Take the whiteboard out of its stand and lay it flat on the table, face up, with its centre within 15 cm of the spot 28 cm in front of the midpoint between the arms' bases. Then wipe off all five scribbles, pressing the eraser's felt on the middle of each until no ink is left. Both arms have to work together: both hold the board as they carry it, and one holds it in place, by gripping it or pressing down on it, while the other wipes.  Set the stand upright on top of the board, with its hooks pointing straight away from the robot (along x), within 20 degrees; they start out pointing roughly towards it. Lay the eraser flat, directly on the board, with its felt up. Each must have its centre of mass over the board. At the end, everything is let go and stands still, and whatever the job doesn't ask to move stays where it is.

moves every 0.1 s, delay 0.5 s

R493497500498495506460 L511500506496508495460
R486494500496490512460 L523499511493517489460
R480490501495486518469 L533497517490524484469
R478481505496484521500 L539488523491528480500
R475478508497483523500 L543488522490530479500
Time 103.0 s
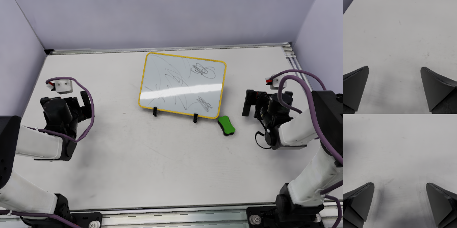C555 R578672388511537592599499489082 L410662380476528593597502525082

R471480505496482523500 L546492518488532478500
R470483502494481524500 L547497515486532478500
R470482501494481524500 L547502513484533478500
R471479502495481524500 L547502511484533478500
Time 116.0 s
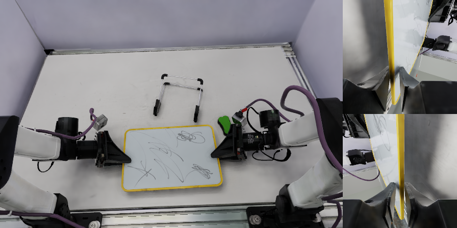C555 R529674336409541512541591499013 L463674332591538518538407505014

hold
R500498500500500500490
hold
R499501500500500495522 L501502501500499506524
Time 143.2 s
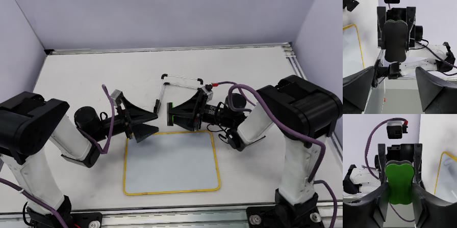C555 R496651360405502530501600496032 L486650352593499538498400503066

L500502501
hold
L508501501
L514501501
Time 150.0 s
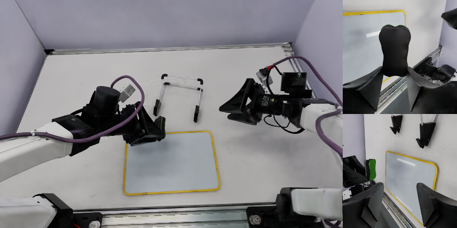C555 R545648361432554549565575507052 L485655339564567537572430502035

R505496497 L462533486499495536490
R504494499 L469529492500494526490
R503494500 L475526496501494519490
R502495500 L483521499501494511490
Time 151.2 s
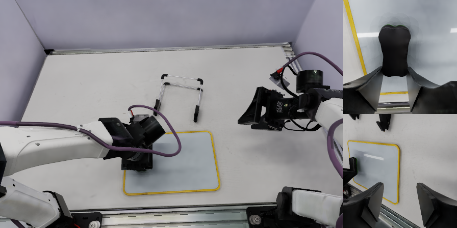C555 R554652354446571544581559505052 L472676327504595532600495502035

L493506498499498503490
L495503498
L496502498
L496502498
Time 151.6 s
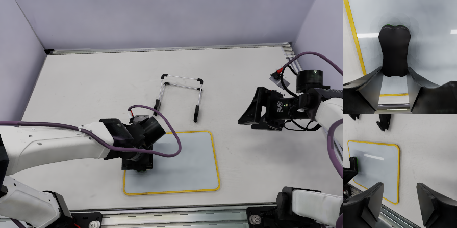C555 R554652354446571544581559505052 L471677327502594533600496504035

L496502498
L496502498
L497501498
L497501498
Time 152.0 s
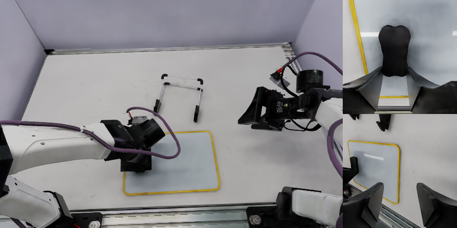C555 R554652354446571544581559505052 L470678327501594533600497506035

L497501498
L497501497
L497501498
L497501498
L497501498
L498501498
L499501498
L499501498
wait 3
L499500499500500500536
L499500499500500500536
L500500499500500500534
L500500500500500500500
L500500500500500500500
hold
hold
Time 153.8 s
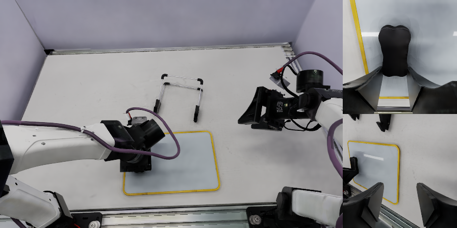C555 R554652354446571544581558506052 L469679327498595532600500506051

L502495501
L504491501
L505483501
L506476501
L511466504
L519458508504501495500
L524455522504503493500
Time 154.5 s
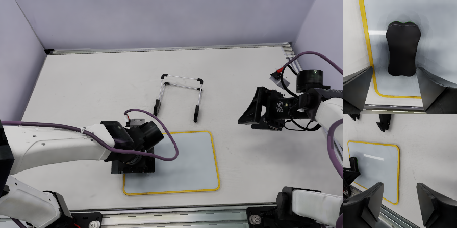C555 R554652354446571545581558506052 L467679326496595531600502506070

L524456534503504492500
L521466532502504492500
L519477538500506493500
L519486540499509494500
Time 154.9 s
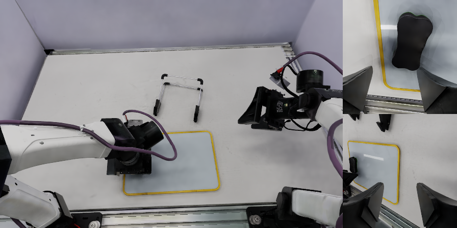C555 R554652354446571545581559505052 L464675323490596526599509506070

L523486547499509493500
L527485554500510492500
L528484555500511491500
L527485556500512491500
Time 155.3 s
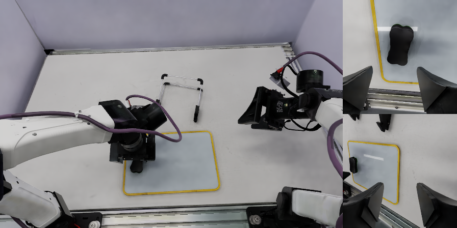C555 R554652354446571545581559505052 L467667330492596526600507504070

L526486556500512492500
L525486556500512492500
L525486556500513492500
L523487556501511492500
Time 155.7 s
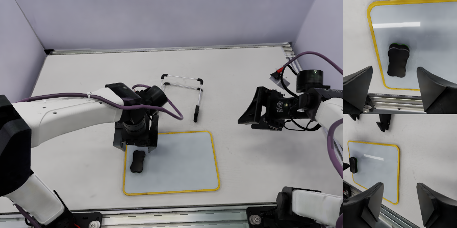C555 R554652354446571545581559505052 L470667342493598520600507498070

L522487555501510493500
L521487552501509493500
L518487540502507493500
L515487534503506494500
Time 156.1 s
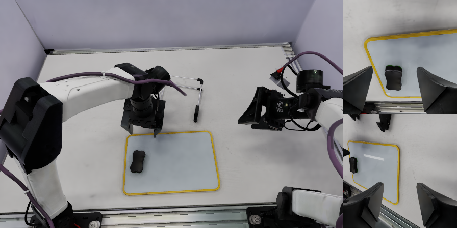C555 R554652354446571545581559505052 L474668357497599515599505489070

L513487530504504494500
L515486532505503494500
L514487531505502493500
L512488528505502494500
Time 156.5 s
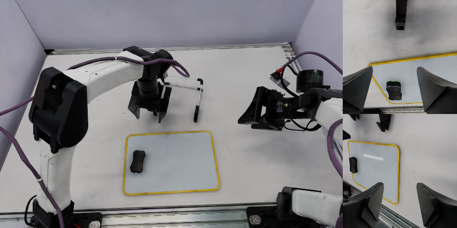C555 R554652354446571545581559505052 L478669371499599512598503483070

L511487523505502494500
L511486522506501494500
L511486522506501493500
L512486524506501493500
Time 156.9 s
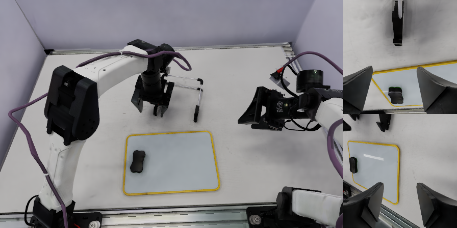C555 R554652354446571545581559505052 L479669377499599510598503480070

L512486525506501493500
L512487524506501494500
L510486519506501494500
L509486516506501494500
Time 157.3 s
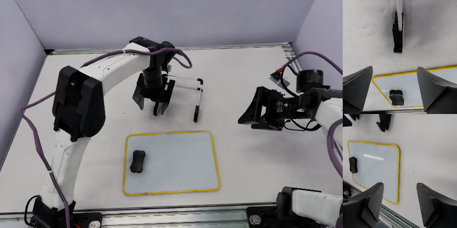C555 R554652354446571544581559505052 L480670379499600509598503479070

L509485515506501494500
L509485515507501493500
L510485516507501493500
L509487515506500493500
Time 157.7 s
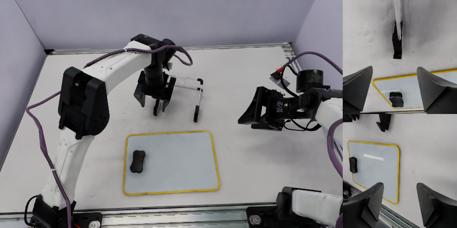C555 R554652354446571544581559505052 L481670382499600509598503479070

L509487514506500494500
L507490511505500496500
L504495505503500498500
L502498501
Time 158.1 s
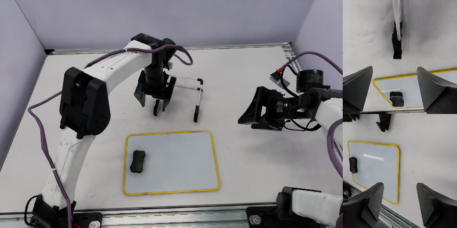C555 R554652354446571544581559505052 L481670382500600509598502478070

L501498500
hold
L500498498
L500498498
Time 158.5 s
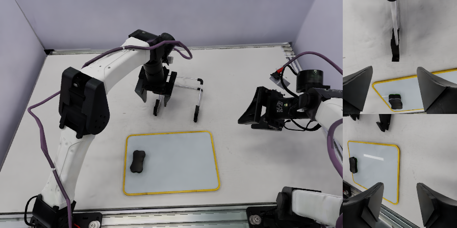C555 R554652354446571544581559505052 L482667386504599513598499479070

L500499498
L500499498
L499499498
L499498499
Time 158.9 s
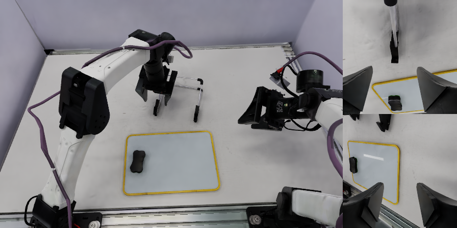C555 R554652354446571544581559505052 L483667386504599514598499479070

L499499499
L499499499
L499509500500499500480
L499517501500498500480
L500518502500498500485
L502517505
L504515508502498498500
L503518507
L502516505
L501516505
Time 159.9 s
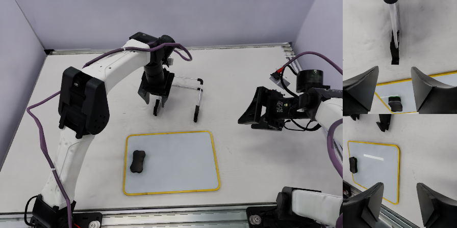C555 R554652354446571544581559505052 L482671385503599512598499479050

L500518504
L499519504
L499520504
L499522504
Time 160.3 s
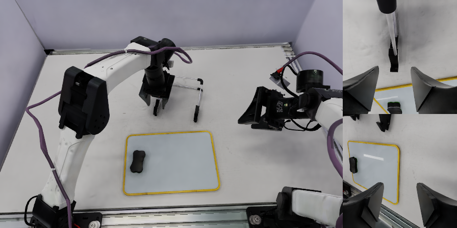C555 R554652354446571544581559505052 L483673386505599515598498479050

L498521503498498501500
L498520502498498502500
L497520501497498502500
L496520500497498502500
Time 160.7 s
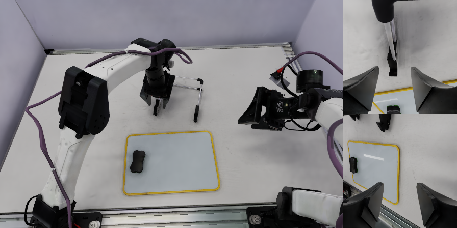C555 R554652354446571544581559505052 L484674387506599516598498479050

L497520500497498502500
L497520500497498502500
L497519499497498502500
L497515499497499501500
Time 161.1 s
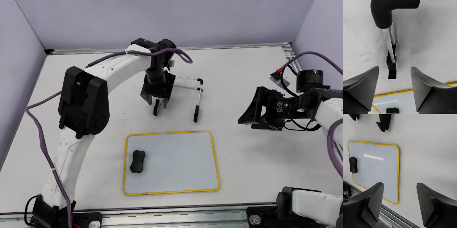C555 R554652354446571544581559505052 L484674388506598517598497479050

L498508499
hold
L501498501
L501497500
L501497500
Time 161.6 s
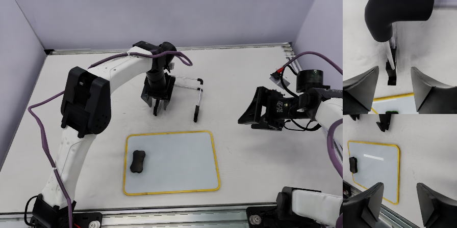C555 R554652354446571544581559505052 L483679388505599514598498480050

L501497500
L500497500
L500497500
L500497500
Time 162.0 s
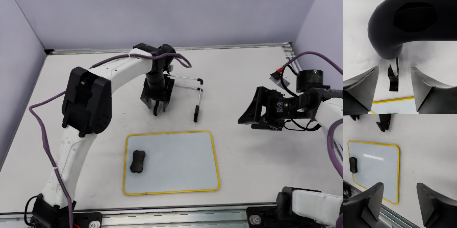C555 R554652354446571544581559505052 L483680388504599514598498481050

L500498500
L500498500
L500498500500500500460
L500498500500500500460
L500498500500500500461
L500498500500500500487
L500498500500500500488
L500498500500500500488
L500498500
L500498500
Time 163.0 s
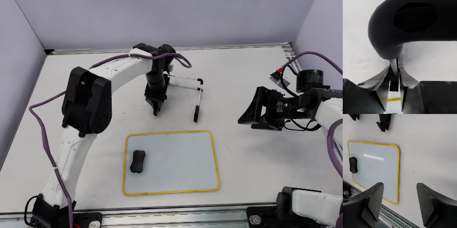C555 R554652354446571544581559505052 L483680388504599514598498481013

L500498500
L500498500
L500498500
hold
L501485497501505500490
L502471493501510500490
L505464488501519500490
L508460484501526500490
L517463480502534498490
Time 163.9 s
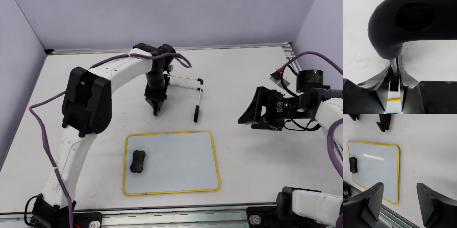C555 R554652354446571544581559505052 L483680388505599514598498481013

L526466476502541497490
L531472473502546496490
L531478473501549496490
L528482474501549496490
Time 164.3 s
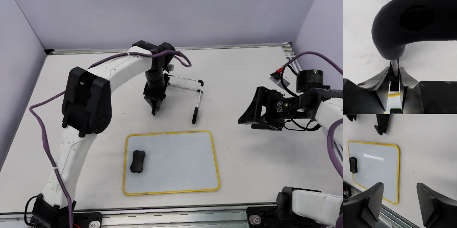C555 R554652354446571544581559505052 L481676386503599511596500471013

L526484475501550496490
L525485475501550496490
L524485473500550496490
L524487472500550497490
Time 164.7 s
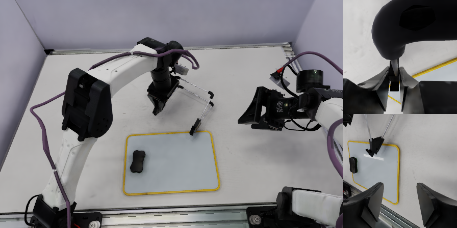C555 R554652354446571544581559505052 L488671381507599509581500442013

L524488471499550497490
L524488472499551497490
L525488472499551496490
L526489473499551496490
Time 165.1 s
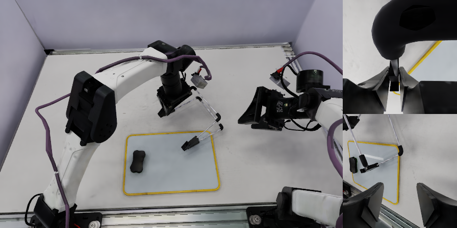C555 R554652354446571544581559505052 L497669374511599504543498410013

L526492473499550496490
L525495472498550497490
L525499471497550498490
L524503470497550499490
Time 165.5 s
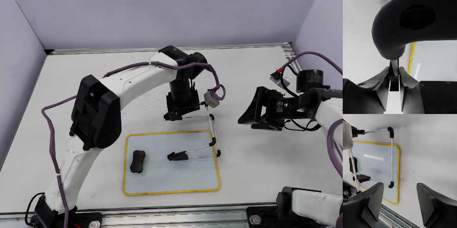C555 R554652354446571544581559505052 L502669367511599497504497400013

L523509468496551500490
L522515466495551502490
L522517466495550503490
L520518468495547502490
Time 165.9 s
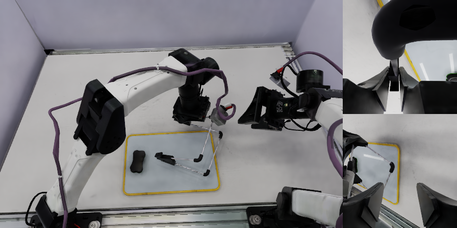C555 R554652354446571544581559505052 L511665360512599494454500411013

L517520470495544503490
L511524475495536503490
L508527480495530503490
L502530485496522503490
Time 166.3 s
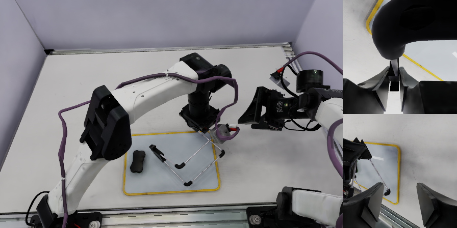C555 R554652354446571544581559505052 L518665353508599490419500441013

L499532487496516503490
L497533489496511503490
L500528491497507502490
L502520493498505501490
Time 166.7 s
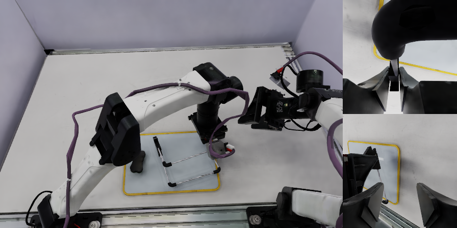C555 R554652354446571544581559505052 L523668348503599487404500473013

L502516492498504501490
L500515491497503502490
L498515490497503503490
L497514490497503503490
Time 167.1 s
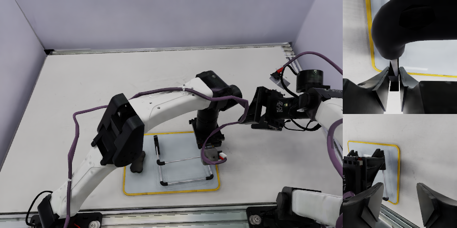C555 R554652354446571544581559505052 L523674346500599485401498484013

L497514490497503503490
L497513491497502503490
L499509494498501502490
L500506496
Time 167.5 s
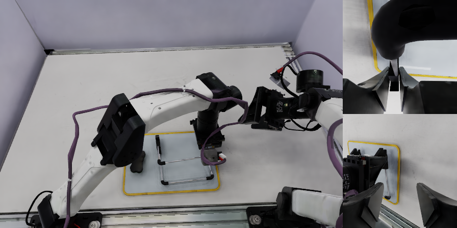C555 R554652354446571544581559505052 L524675347501599486401499485013

L499503498
hold
hold
hold
